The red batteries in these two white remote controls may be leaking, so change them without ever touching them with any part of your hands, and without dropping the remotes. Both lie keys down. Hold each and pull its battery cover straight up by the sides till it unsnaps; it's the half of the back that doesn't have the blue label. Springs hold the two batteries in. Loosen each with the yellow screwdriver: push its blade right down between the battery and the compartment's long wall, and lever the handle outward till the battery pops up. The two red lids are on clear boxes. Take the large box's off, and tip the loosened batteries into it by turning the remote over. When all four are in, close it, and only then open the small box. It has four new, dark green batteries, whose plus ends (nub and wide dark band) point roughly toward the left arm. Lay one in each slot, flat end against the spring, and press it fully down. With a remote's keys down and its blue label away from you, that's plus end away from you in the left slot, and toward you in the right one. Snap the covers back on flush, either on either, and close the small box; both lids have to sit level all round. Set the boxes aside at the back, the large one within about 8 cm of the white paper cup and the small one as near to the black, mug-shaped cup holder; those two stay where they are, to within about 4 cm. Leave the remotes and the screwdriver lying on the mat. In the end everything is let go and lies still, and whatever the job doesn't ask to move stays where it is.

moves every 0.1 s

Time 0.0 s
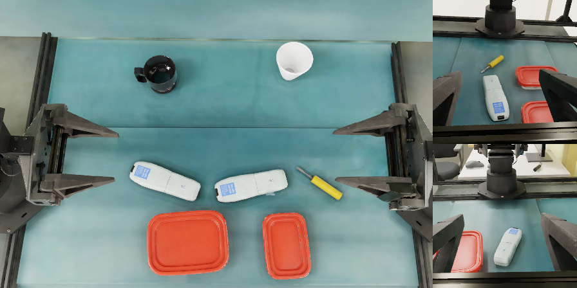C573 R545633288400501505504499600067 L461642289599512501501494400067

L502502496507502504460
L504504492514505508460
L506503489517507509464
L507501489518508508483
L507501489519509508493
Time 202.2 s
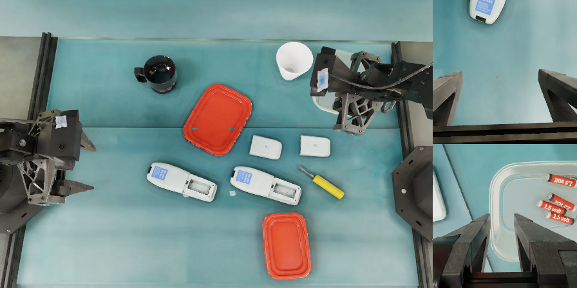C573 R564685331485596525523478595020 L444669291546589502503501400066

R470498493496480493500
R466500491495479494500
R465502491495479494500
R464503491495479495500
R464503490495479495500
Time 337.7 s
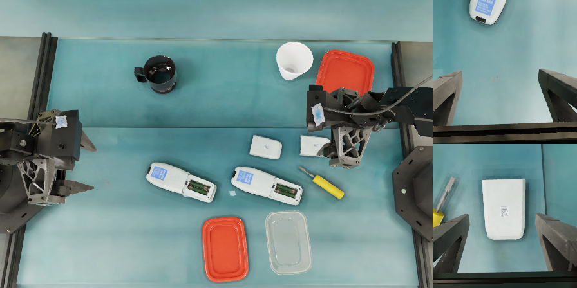C573 R556695312471596503509500600058 L444669291546589502503501400066

hold
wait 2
R500508500
R500515501
R503521500
R504516500
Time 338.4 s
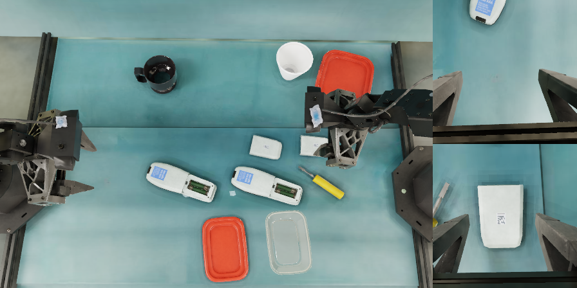C573 R555698313469595504509499600058 L444669291546589502503501400066

R504514498
R504514498
R504514498
R505511497
R506512497
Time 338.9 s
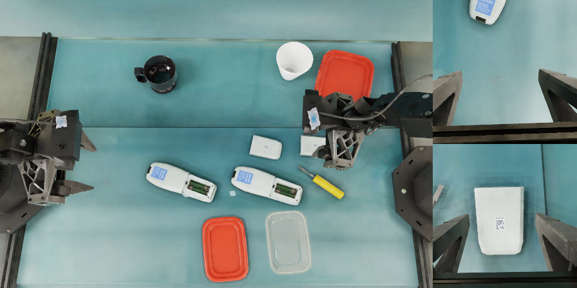C573 R555702313469595504509499600058 L444669291546589502503501400066

R505512498
R504511498
R505510498
R505509498
R505507497
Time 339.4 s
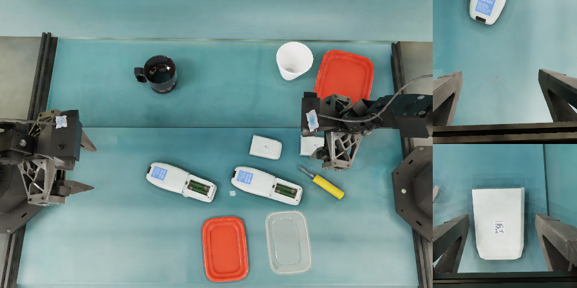C573 R555704313469595504509499600058 L444669291546589502503501400066

R505505497
R505505497
R505505497
R505505497
R504503498
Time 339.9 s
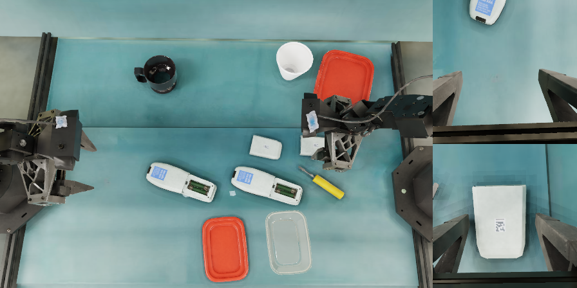C573 R556705313470595503509499600058 L444669291546589502503501400066

R502501499499500500460
R501501499499500500460
R501500500500500500460
R501500500500500500460
R501500500500500500460
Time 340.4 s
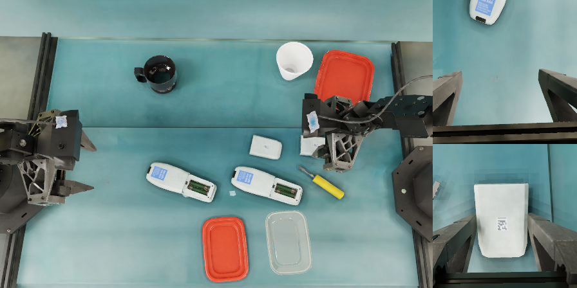C573 R556705313469595503509500600044 L444669291546589502503501400066

R500500500500500500460
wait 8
R500482500
R500463500
R486460497
R470466494500499501490
R461473488
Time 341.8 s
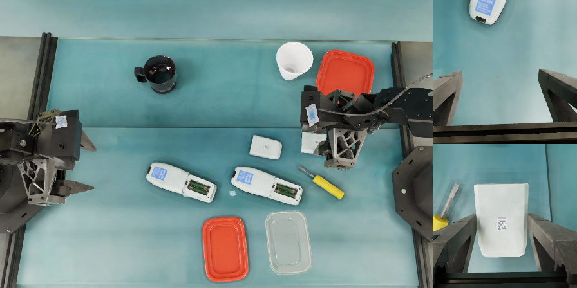C573 R553694311472596501511502599044 L444669291546589502503501400066

R467480489500497501490
R465486489500498500490
R461491488499500499490
R455491484499500499490
R467492488
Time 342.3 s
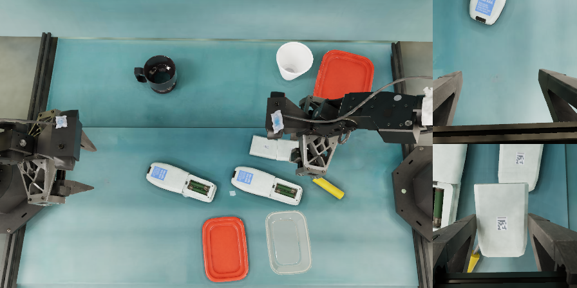C573 R540691305475597500511503599044 L444669291546589502503501400066

R467493488500500500490
R462493488500502500490
R455492484500503500490
R465492487
R465492487501502501490
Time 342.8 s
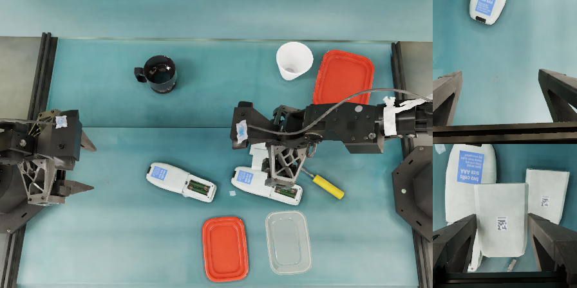C573 R527691301479598500516504599044 L444669291546589502503501400066

R461491486501504502490
R455490483502504502490
R466491486
R465490486501503503490
R460489486501505503490
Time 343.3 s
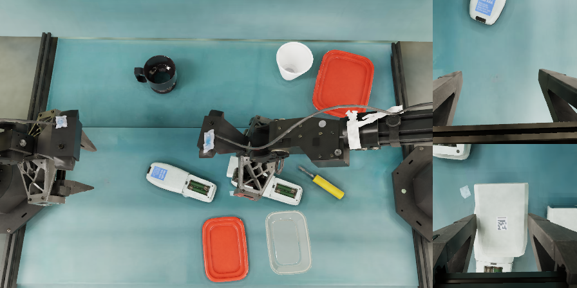C573 R514691296480598503524502597044 L444669291546589502503501400066

R455488483502506504490
R465488485502503504490
R469491486502503504490
R469494489501504504490
R469495489501503504490
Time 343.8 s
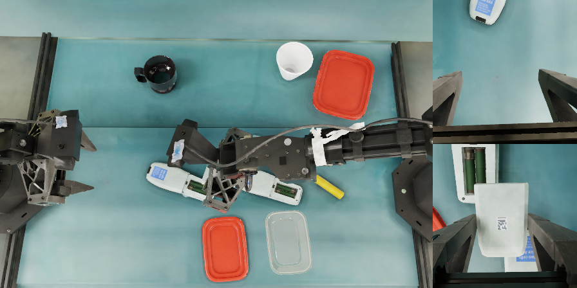C573 R502692292480598506532500595044 L444669291546589502503501400066

R473493489501502504490
R476492490501502504490
R480491490501502504490
R484489492501501504490
R488490494500499504490
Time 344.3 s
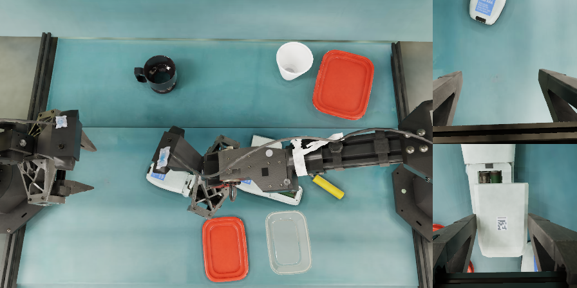C573 R496695289481598508535499594044 L444669291546589502503501400066

R490492495500499504490
R490494496500499504490
R491497496500499504490
R492496496500499504490
R492493496500499503490
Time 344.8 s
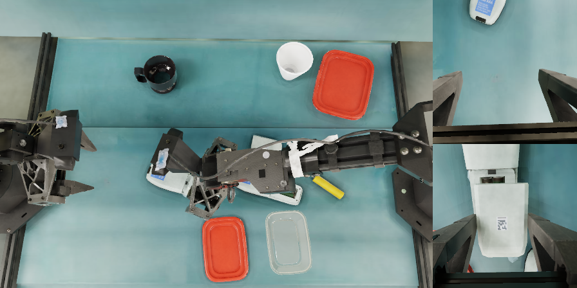C573 R495697289479598508535499594044 L444669291546589502503501400066

R494492497
R495491497
R493489496500499504490
R493489497500499504490
R494490497500499503490
